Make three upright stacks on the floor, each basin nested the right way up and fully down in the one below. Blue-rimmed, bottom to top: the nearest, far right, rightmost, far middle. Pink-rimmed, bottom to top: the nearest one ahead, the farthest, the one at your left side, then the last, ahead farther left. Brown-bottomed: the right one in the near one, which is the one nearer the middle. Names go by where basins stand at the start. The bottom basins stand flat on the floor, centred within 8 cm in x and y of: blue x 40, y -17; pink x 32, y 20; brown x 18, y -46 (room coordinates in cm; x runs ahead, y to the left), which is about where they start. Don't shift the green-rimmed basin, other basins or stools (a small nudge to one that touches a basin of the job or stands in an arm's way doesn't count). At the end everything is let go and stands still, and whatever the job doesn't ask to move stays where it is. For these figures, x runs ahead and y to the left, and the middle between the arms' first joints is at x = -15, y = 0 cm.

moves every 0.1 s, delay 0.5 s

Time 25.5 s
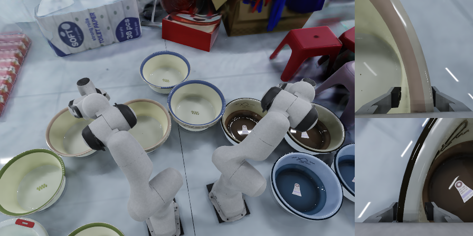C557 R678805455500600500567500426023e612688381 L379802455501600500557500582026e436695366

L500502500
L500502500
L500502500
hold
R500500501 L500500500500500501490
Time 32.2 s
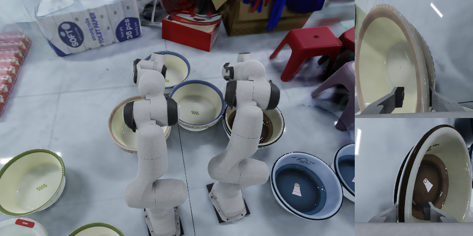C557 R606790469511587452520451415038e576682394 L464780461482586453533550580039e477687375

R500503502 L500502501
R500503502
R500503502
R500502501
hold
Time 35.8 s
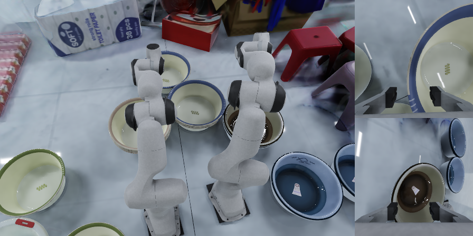C557 R621759473509587452521451415053e579679390 L469785502501600499528500596052e474703386

L499502502500500501462
L499502500500500501475
L499504498499500501476
L499503498499500501476
L499503498
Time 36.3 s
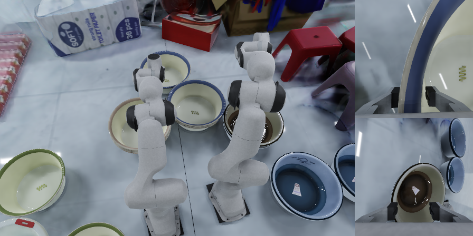C557 R621759473510587452521451415053e579679390 L469801502501600500529500596032e474710389

L499503498
L499503498
L499503498
L499501498501500500490
L499500498502500499490
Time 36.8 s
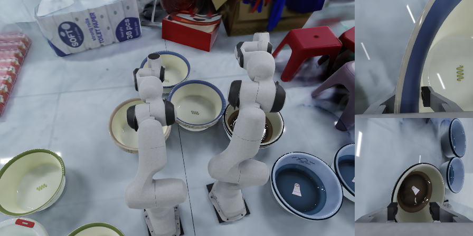C557 R621759473510587452521451415053e579679390 L469801502501600501529499596025e474709388

L500490500510500497490
L500481502517499495490
L501472501525499492479
L501469500527500491484
L501464502526501491487
L501460501522501493490
L501453502514500495491
L501448501508500497491
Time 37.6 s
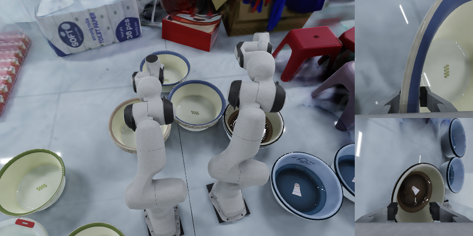C557 R621759473510587452521451415053e579679390 L469794504506597523527476593013e471700384

L501447495502505499491
L499448491501508499491
L497464479500515499491
L497475473501522499491
L501489469500528499491
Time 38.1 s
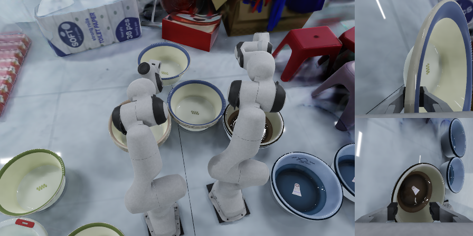C557 R621759473510587452521451415053e579679390 L470776505516584552524445580009e465688374

L502494470501530499491
L507496474501530498491
L509496477501530498491
L514495480500531499491
L517494484500531499491
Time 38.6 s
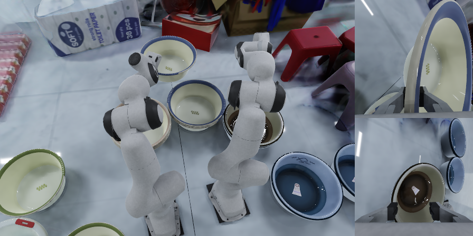C557 R621759473510587452521451415053e579679390 L469757494531584545549445568009e461677362

L522496487500530499491
L524498488500530499491
L529497489500529499491
L532496491500529499491
L530496493500524499491
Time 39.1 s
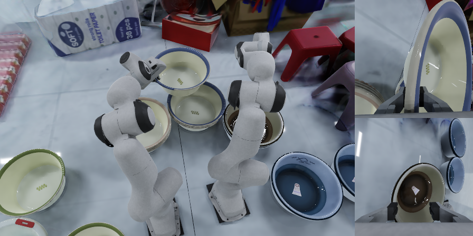C557 R621759473510587452521451415053e579679390 L475757482550584523576445535009e455676358

L526497494500519499491
L514497498501510499491
L507497500500505499491
L500498502
L500498502
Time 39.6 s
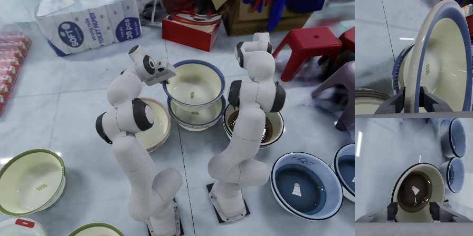C557 R621759473510587452521451415053e579679390 L490757475555583493583445491009e454680362

L501497502
L501497502
L501497502
L500497502
L500498502
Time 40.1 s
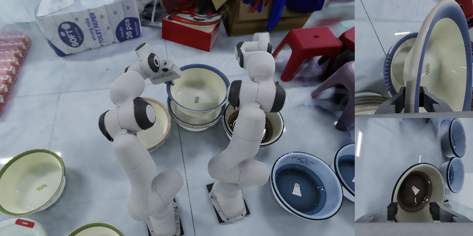C557 R621759473510587452521451415053e579679390 L495757473553583485581445479009e455682365

hold
hold
hold
hold
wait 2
L500502500
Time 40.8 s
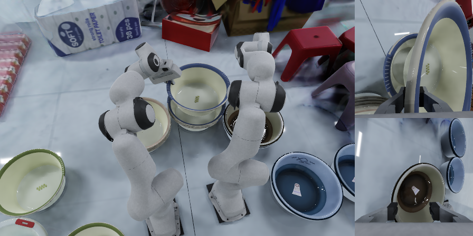C557 R621759473510587452521451415053e579679390 L495756473554583485580444479009e455682365

L500505500
L501518500501500501491
L501530501501500503491
L501544501501500504491
L500548502501501504491
L498543501502501504491
L498536501502501503491
L499520500
L500510500
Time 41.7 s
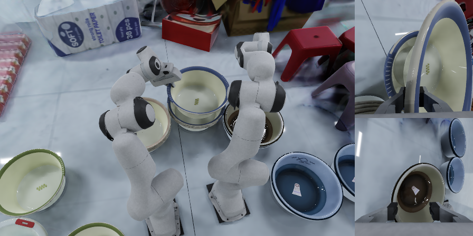C557 R621759473510587452521451415053e579679390 L496764473552584486581446479009e455684367

L497500501500500501514
L495496502500500502514
L493495502500500501529
L493495501500500501515
L493496500500500501524
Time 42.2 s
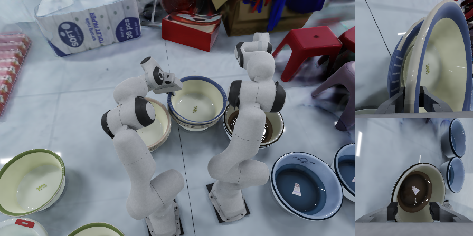C557 R621759473510587452521451415053e579679390 L495782474549586486583449477009e454689371

L492495500500500501514
L495497500500501501509
hold
L499502499
L499503500
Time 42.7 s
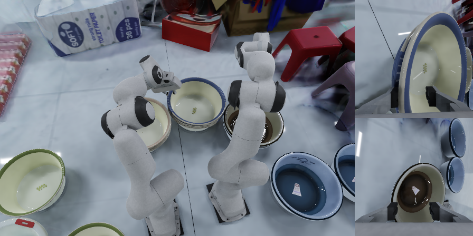C557 R621759473510587452521451415053e579679390 L493780475548586487583450477041e454689371

L499503500
hold
hold
hold
hold
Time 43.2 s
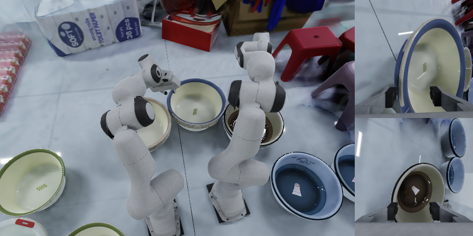C557 R621759473510587452521451415053e579679390 L492778475548587486583450477052e454688371

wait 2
L500497500
L500494500
L499478499
L498465498
L492449496
L487444495
L484450495
L485458495
